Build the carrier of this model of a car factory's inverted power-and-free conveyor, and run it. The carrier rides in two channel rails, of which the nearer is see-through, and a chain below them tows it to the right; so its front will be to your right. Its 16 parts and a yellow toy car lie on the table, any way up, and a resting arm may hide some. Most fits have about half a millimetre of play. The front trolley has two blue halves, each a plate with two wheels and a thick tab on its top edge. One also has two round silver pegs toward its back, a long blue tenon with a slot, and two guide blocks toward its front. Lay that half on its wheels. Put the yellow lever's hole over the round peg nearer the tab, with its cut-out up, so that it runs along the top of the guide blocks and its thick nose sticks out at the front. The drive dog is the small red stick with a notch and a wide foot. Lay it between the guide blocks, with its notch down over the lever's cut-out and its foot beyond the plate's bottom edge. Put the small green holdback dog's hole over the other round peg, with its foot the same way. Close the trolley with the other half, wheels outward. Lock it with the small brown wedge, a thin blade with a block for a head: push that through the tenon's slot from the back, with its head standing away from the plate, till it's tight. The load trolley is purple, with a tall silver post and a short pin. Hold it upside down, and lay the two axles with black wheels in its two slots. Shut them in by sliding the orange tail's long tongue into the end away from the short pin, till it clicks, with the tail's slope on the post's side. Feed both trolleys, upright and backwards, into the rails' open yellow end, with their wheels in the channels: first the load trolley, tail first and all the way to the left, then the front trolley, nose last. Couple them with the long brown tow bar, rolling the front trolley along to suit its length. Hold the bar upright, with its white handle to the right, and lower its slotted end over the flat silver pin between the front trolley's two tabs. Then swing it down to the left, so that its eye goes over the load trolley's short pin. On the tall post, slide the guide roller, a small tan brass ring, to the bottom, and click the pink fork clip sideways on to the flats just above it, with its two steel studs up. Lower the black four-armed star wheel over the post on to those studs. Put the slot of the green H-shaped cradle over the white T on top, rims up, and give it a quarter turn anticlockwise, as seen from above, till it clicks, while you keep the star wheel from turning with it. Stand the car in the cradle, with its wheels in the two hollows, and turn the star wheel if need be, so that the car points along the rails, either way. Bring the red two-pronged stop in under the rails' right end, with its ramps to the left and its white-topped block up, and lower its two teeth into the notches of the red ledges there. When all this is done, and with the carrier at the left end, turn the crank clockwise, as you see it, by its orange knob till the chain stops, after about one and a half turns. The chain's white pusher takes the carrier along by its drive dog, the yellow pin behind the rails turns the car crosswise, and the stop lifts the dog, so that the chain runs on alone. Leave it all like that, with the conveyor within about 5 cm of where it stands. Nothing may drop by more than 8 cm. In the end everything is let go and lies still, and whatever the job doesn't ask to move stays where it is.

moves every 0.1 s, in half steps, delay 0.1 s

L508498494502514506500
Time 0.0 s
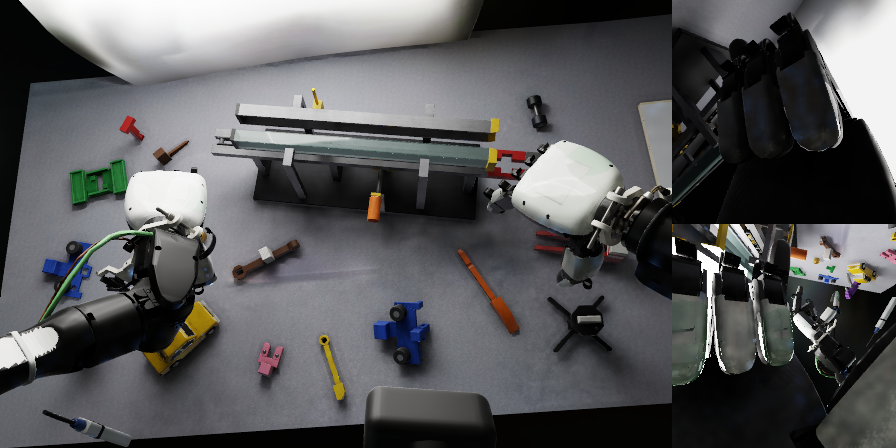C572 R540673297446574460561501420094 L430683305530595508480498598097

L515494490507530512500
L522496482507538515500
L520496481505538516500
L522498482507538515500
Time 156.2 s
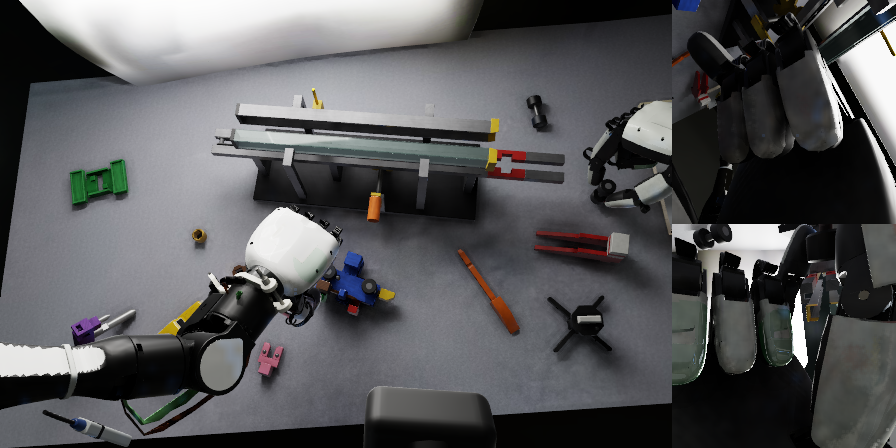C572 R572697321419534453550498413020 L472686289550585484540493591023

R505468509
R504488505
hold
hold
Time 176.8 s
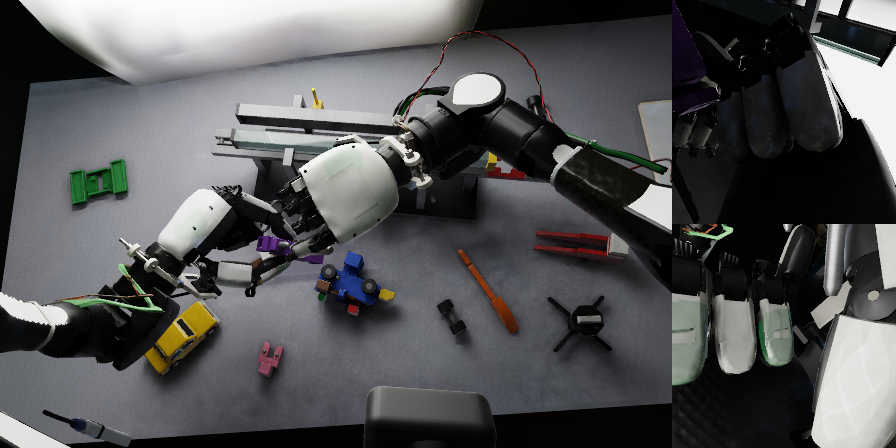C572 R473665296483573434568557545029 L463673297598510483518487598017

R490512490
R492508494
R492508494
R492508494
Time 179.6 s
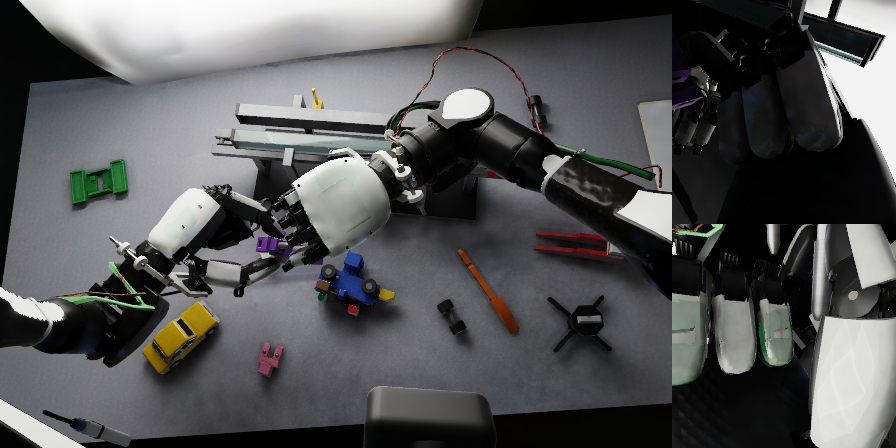C572 R471668294483573433568558545011 L458675298598510483518488598024

L478512505
L483510504
L484510503
L484510503
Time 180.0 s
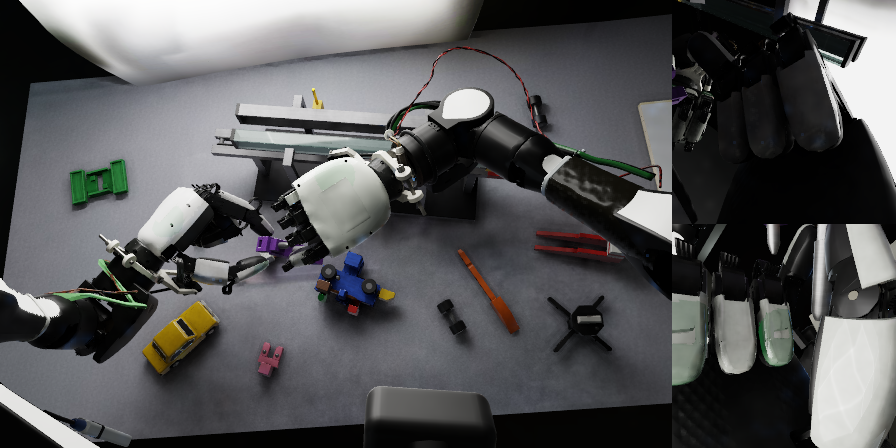C572 R471668294483573433568558545011 L454677299598510483518487597024

L484510503
L487508503
L491506502
L497504500
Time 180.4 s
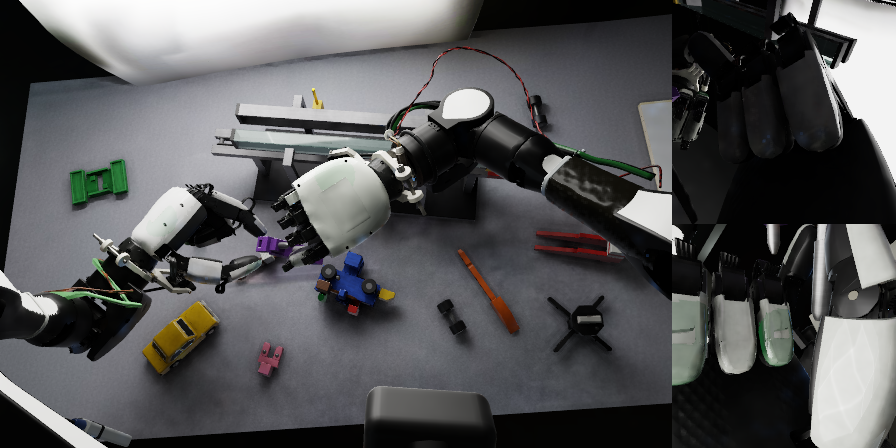C572 R471668294483573433568558545011 L452678300598510482519487597024

L499502498
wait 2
R516514487497500490492
R531526472495498478492
R543534457493496469492
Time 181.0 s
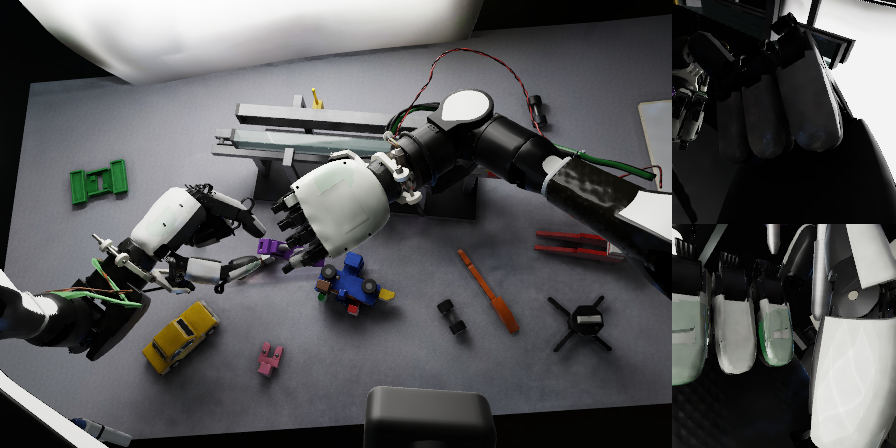C572 R473670291488572432572553545011 L452678299598510482519488597024

R546534452493498467492
R532524463497498477492
R531524462495498478492
R539530456493498472492
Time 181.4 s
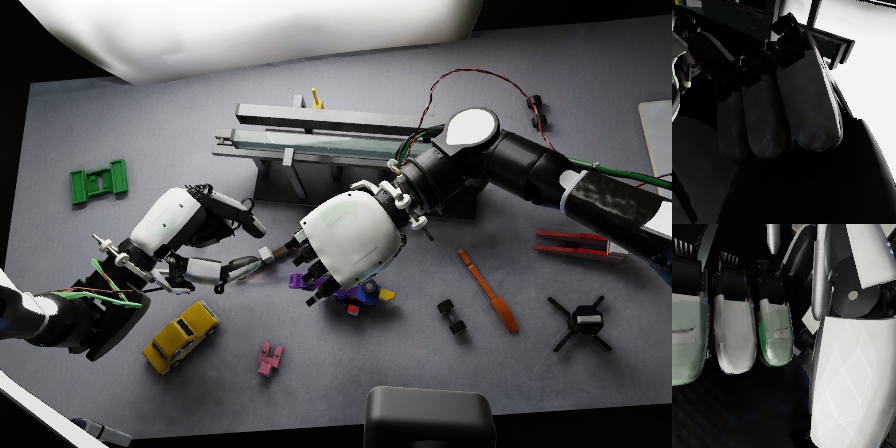C572 R481677283504570429580540544011 L452679299598510482519488597024

R532524461494498477492
R532524461495496475492
R537532457494496471492
R529524463495498478492
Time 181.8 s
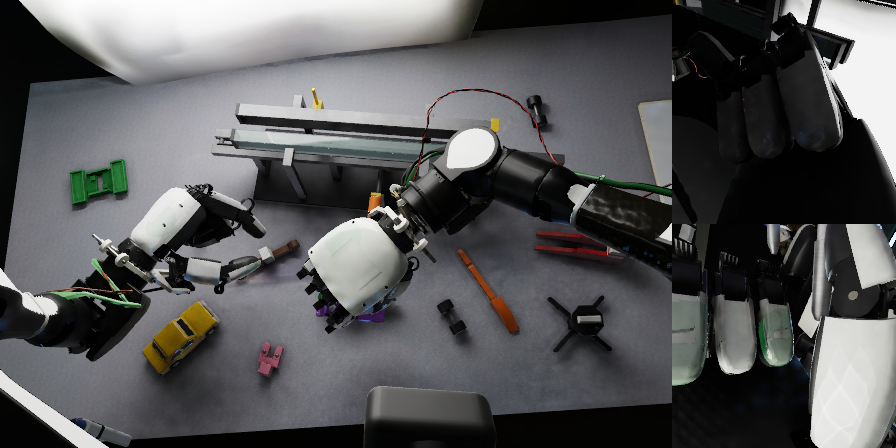C572 R488683275519565427586525545011 L452679299598510482519488597024

R528524459494498477492
R537532454493496469492
R530526460494496477492
R526524459494496479492
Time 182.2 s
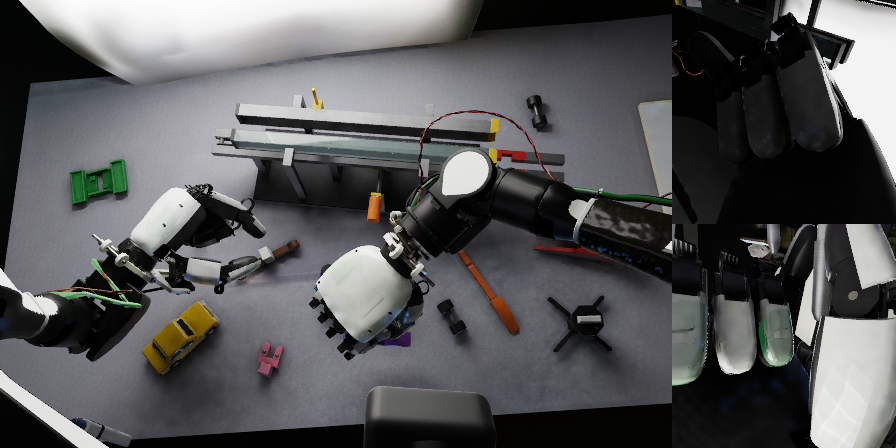C572 R494688267532557424588512546011 L452679299598510482519488597024

R525526461495496478492
R522524461495496481492
R516518469496496485492
R506520485498498494492
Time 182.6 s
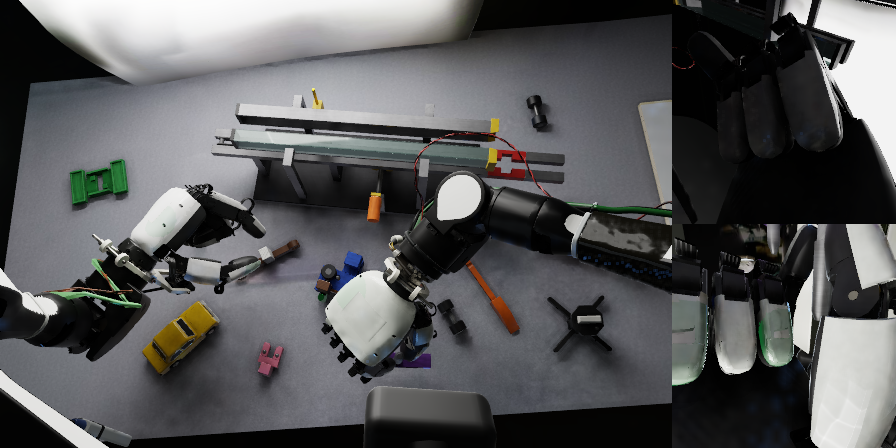C572 R499693261540550423588501547011 L452679299598510482519488597024

R500522497
R497522500
R498520501
R497516500
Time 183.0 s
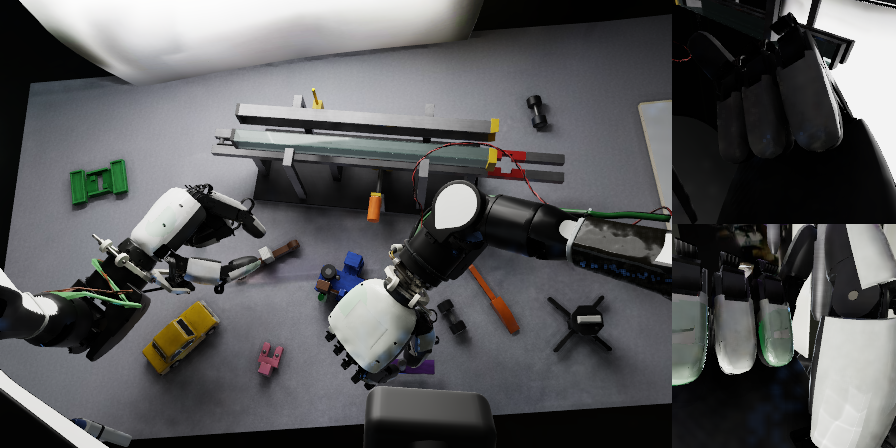C572 R499696261541550423588501547011 L452679299598510482519488597024

R499514498
R499514498
R499512498
R499512498
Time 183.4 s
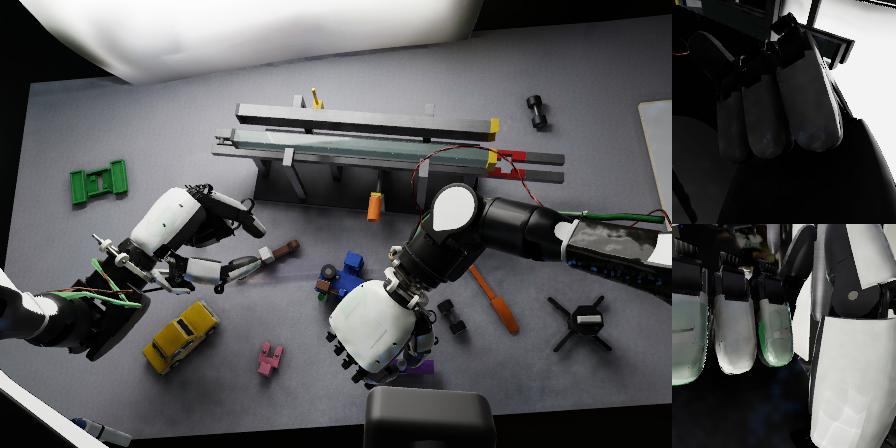C572 R499699261541549423588501547011 L452679299598510482519488597024

R499508498
hold
hold
hold
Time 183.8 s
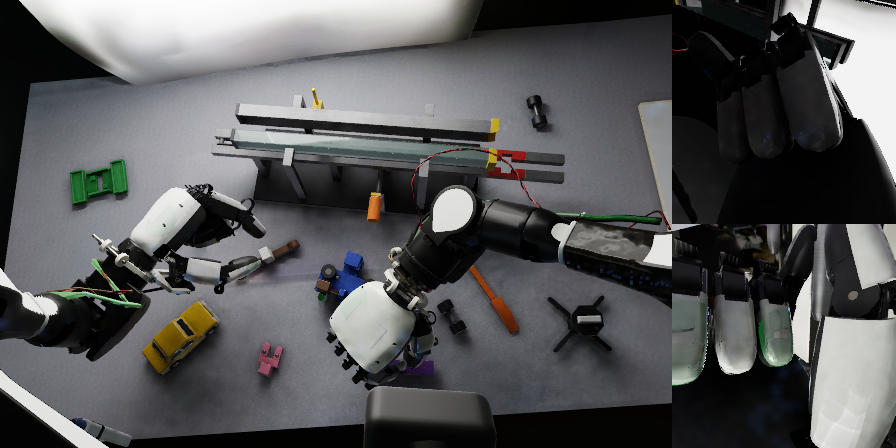C572 R499700261541549423588501547011 L452679299598510482519488597024

hold
R500500500500502500520
R500500500500502500520
R500500500500500500513
R501500502500500500510
R501500502500500500507
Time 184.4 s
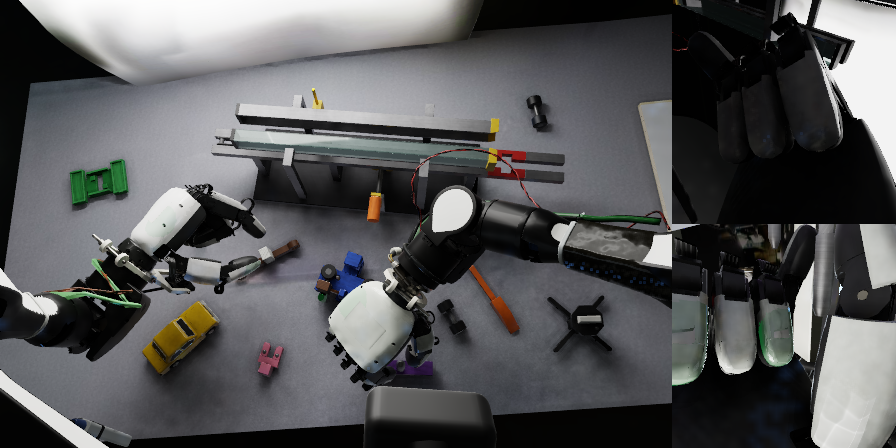C572 R498700261540549423588502547020 L452679299598510482519488597024

R502500499500500500506
R500500500500500500505
R500500500500500500505
R496488508500500500505
R493476516502498499505
